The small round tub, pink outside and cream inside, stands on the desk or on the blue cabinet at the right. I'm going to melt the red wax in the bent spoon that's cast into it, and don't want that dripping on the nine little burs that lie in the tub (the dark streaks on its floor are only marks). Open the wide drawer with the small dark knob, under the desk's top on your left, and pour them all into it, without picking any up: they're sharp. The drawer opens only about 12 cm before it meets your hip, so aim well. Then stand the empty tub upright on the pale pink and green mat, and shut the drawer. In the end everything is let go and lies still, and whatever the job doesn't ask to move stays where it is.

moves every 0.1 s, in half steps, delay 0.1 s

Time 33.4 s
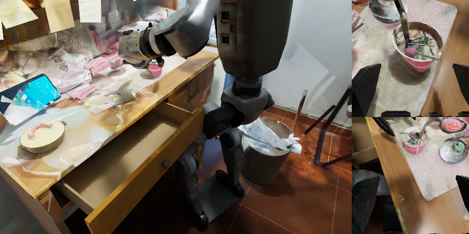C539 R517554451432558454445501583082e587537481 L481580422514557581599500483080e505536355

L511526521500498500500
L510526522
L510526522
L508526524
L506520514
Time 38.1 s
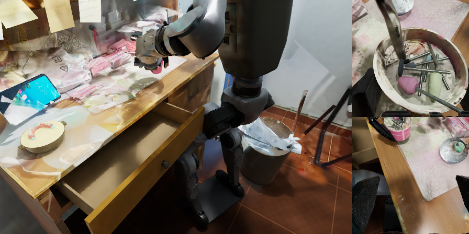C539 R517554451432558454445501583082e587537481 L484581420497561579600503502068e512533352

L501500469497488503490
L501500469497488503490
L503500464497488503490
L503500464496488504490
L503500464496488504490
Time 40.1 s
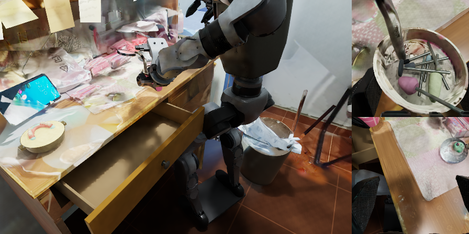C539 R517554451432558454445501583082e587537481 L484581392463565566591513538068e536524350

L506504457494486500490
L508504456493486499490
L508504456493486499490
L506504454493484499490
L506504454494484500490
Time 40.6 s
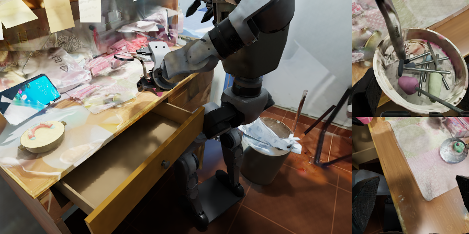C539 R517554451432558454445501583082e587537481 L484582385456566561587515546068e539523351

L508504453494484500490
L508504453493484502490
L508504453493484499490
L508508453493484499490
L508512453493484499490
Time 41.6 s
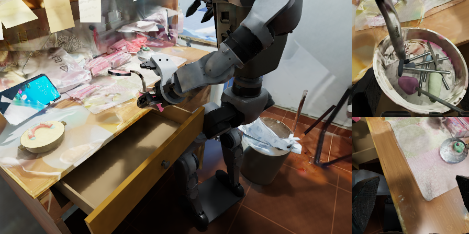C539 R517554451432558454445501583082e587537481 L485585371443566549576521561068e544525353

L508512459493488499490
L508512459493488499490
L509514460492488500490
L511516456492486500490
L510516453492486500490
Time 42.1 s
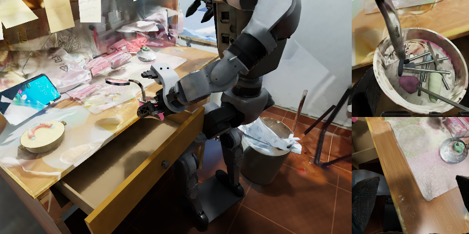C539 R517554451432558454445501583082e587537481 L485589365439566543571523566068e545528354

L509516451492486500490
L509516451490486499490
L510516453490486499490
L511512458490488499490
L507506466479500502490
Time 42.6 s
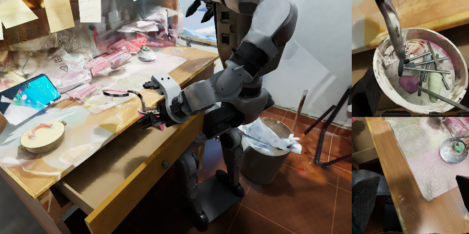C539 R517554451432558454445501583082e587537481 L485592359435566536566526571068e545530355

L503500473466510504490
L500496479458518508490
L499492483457520509490
L501492484455520511490
L501490484455520511490
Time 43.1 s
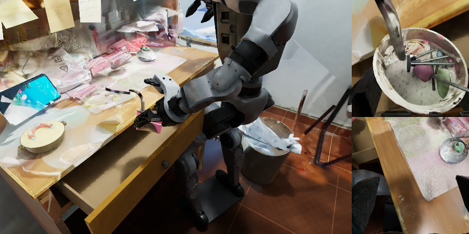C539 R517554451432558454445501583082e587537481 L483592358433569529571547552068e545530355

L501490484457520512490
L501488484457520512490
L502488486457520515490
L501486487457520518490
L501486487458520519490
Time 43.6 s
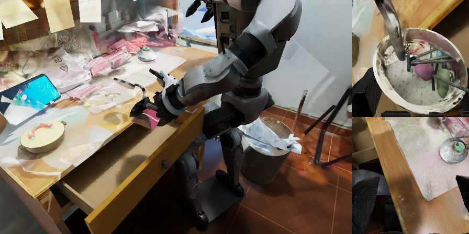C539 R517554451432558454445501583082e587537481 L481590359429567522570567523068e546528355

L502484489460520520490
L504484490460518520490
L502484491460518523490
L504484493462520525490
L505484494462520525490
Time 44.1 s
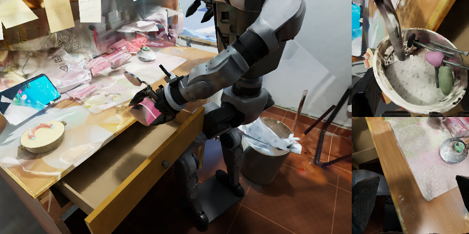C539 R517554451432558454445501583082e587537481 L479586361421558518558581493068e549529357

L507486498466520526490
L508486500467520527490
L507486501469522528490
L510488501467522530490
L511488499469520531490
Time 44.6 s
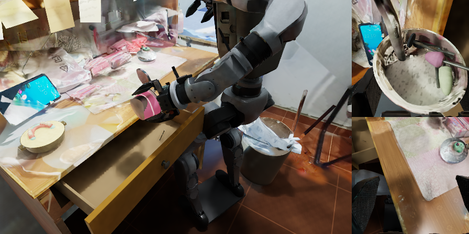C539 R517554451432558454445501583082e587537481 L479583364413544523535587466068e551531359

L514490499469520531490
L513490498474518528490
L513492498477516525490
L514494496480514522490
L515494495481514524490
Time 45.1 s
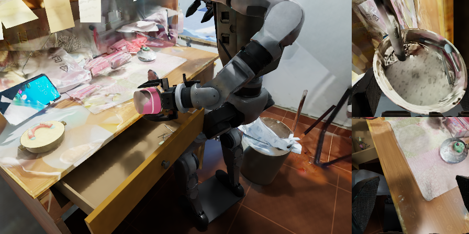C539 R517554451432558454445501583082e587537481 L480582366409528530510586450068e552534361

L515494495481514524490
L515494495483512522490
L517494496483512525490
L517494496483514525490
L518496495481514524490
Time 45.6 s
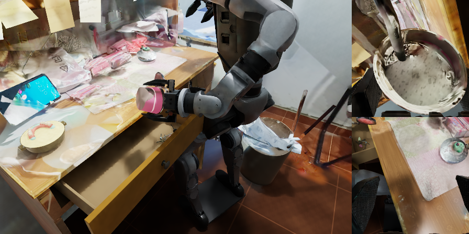C539 R517554451432558454445501583082e587537481 L482581368409514539488581443068e551538362

L514496491487508515490
L509496490490502508490
L509496490493500502490
L508496491494500500490
L508498491
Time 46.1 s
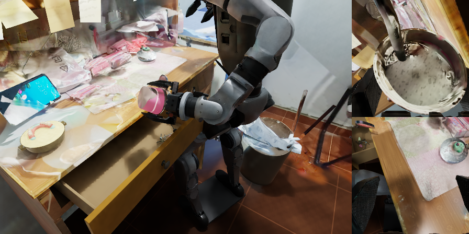C539 R517554451432558454445501583082e587537481 L482581368410510542481578441068e550540362

L508498491
L507498493
L505500494
hold
hold
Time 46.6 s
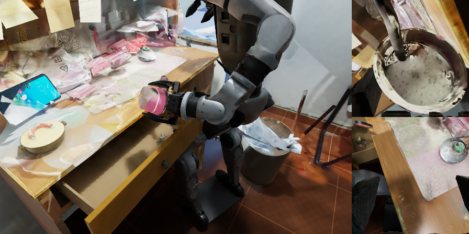C539 R517554451432558454445501583082e587537481 L483580367410510541481577439068e550539362

hold
hold
L497498506505496494490
L492498512512494487490
L487494523523492478490
L483494531530492473490
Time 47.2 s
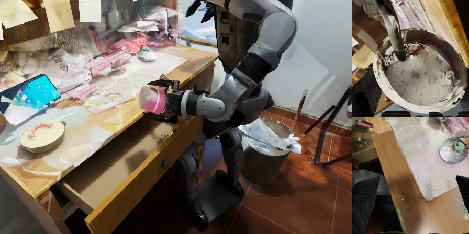C539 R517554451432558454445501583082e587537481 L483580368409515539488581442068e551537362

L486494525523494480490
L486496525523494480490
L486496528524492476490
L488494525522494482490
L487494526523494480490
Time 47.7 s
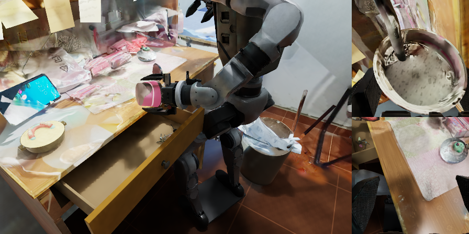C539 R517554451432558454445501583082e587537481 L480579373410524538505590456068e551533360

L486496528527492476490
L488494525522494482490
L489494527523494480490
L487498529527494476490
L489496527523496480490
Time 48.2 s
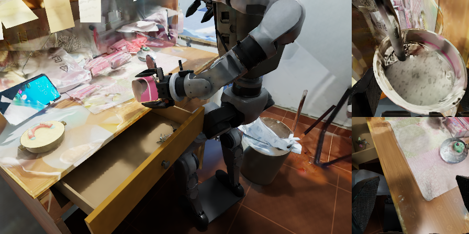C539 R517554451432558454445501583082e587537481 L478579377413533537523593470068e551532359

L489496527524494479490
L486496530527492476490
L489496527522494482490
L489496527523494483490
L485498532527494479490
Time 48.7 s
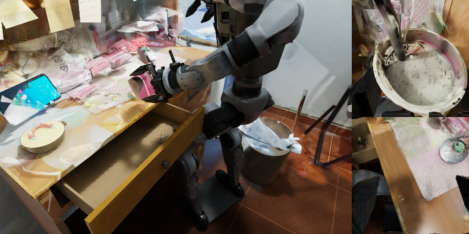C539 R517554451432558454445501583082e587537481 L476580381417541537539591485068e549531358

L486496528523496483490
L484494529525494482490
L485496532526492478490
L486494530523496483490
L486494530525496482490
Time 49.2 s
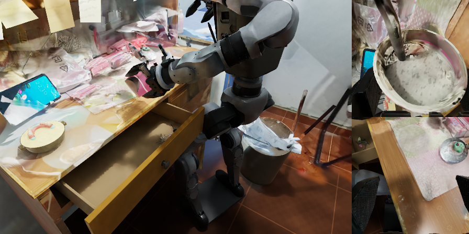C539 R517554451432558454445501583082e587537481 L473580385422549540554584503068e546533356

L485496535527494479490
L486494530522496485490
L487494532523494483490
L485496535527494479490
L486492533523496483490
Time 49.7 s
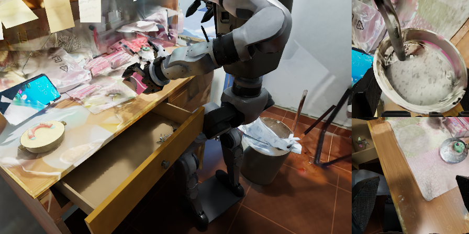C539 R517554451432558454445501583082e587537481 L471581390428554543566573519068e543535356

L487494532525496482490
L485494535527494479490
L487492532522498485490
L487492532523496483490
L486494536527496479490
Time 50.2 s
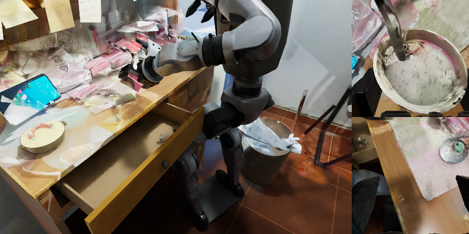C539 R517554451432558454445501583082e587537481 L468582394435559548576556534068e538539355

L486490533525498485490
L487492532523496483490
L485492535526496480490
L486490533522498485490
L487490532523496483490
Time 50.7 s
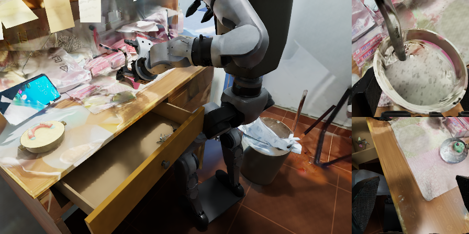C539 R517554451432558454445501583082e587537481 L466582399441560554581538545068e534543356

L486494533527494479490
L486490533523498486490
L486492530523496483490
L485492535526496480490
L487490532523498486490
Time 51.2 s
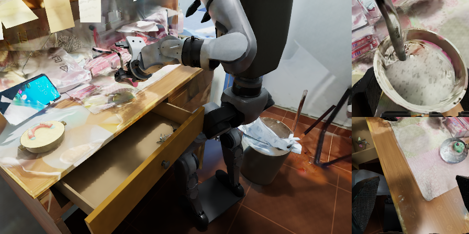C539 R517554451432558454445501583082e587537481 L464583404448561560582517554068e529546357

L487496529522498485490
L486500530525496485490
L486498530522498488490
L492504520514500496490
L494510516508502500490
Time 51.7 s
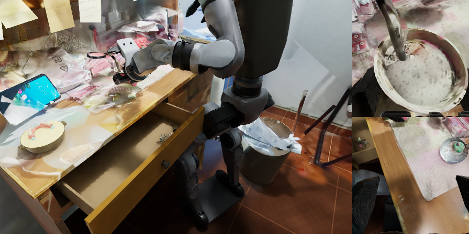C539 R517554451432558454445501583082e587537481 L462586406452560564580500560068e525550360

L494510519507504504490
L494510519506506505490
L494508519507506507490
L495506517506504505490
L499506513
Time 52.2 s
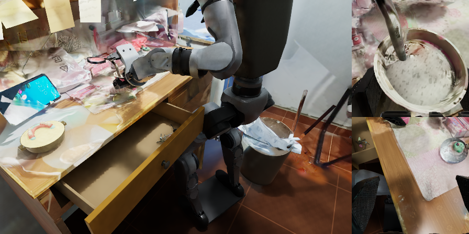C539 R517554451432558454445501583082e587537481 L461589408451557566581500559068e525552361

L502506510501504499515
L503506511501504499515
L503504511501502499512
L497490516504504504500
L497488516504504504500
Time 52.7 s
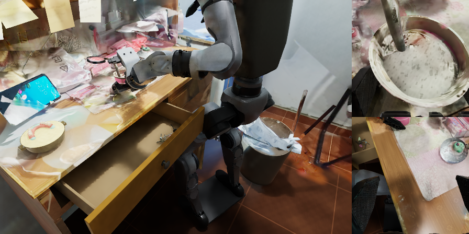C539 R517554451432558454445501583082e587537481 L462592407452559565580499560081e525552361

L498490511504504504500
L498492509
L508482491
L520472472
L533450452
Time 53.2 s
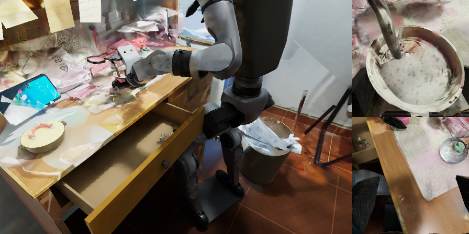C539 R517554451432558454445501583082e587537481 L463589406453558566581500558081e527550360

L540434444
L540412444
L536396449
L518426471
L505464488
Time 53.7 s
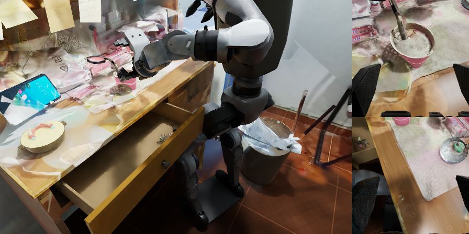C539 R517554451432558454445501583082e587537481 L472573395452557567582500558081e537539355

L500492497
L500498494
L501500493
L501500493
L500500494
L500500494
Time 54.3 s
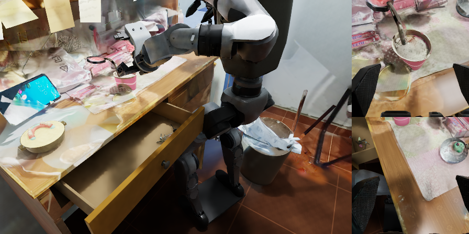C539 R517554451432558454445501583082e587537481 L472571395452556568582500558081e538537354

L501502496
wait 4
L498502496499498499500e500500500
L496510480496496499500e501498499
L494520456494490497500e503498500
L494530430493486496500e507496501
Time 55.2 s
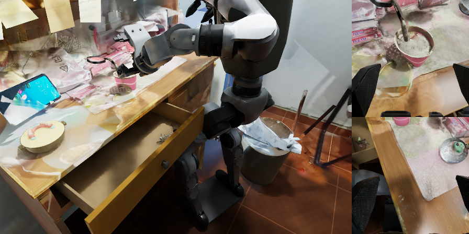C539 R517554451432558454445501583082e587537481 L471573391451558565580500561081e539537354

L498538409490482493500e509496502
L506544392485480492500e510494501
L520548380484480491500e511494502
L533548374482480490500e511492502
L550548370481480485500e511492502
